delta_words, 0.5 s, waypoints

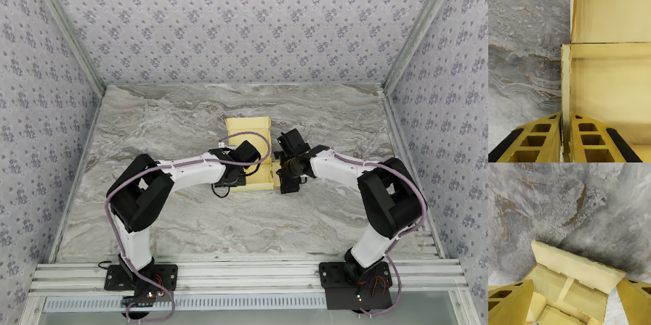R 121 904 502, -25 91 33, 16 37 -92, 79. L -50 909 490, -4 91 41, 100 2 6, 6. Camera 942, 0 86 52, 100 0 0

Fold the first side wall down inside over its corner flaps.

R left 2 down 5 near 7 tipnear 1 tipright 1 open 3 L right 0 tipaway 0 close 6
